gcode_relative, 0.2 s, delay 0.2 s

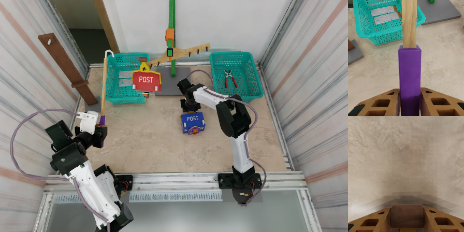R 400 -85 19, 25 3 -97, 13 -99 1, 27. L 167 292 269, 78 -21 -59, -27 -96 0, 16. Camera -172 -3 950, 49 0 -87, -1 -100 -1

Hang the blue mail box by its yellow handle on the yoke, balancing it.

T1 G91 G1 X-0.8 Y-2.5 Z31.2 A1.4 B-8.4 C-0.6 S12.2
T2 G91 G1 X0.0 Y0.0 Z0.0 A0.0 B0.0 C0.0 S0.0
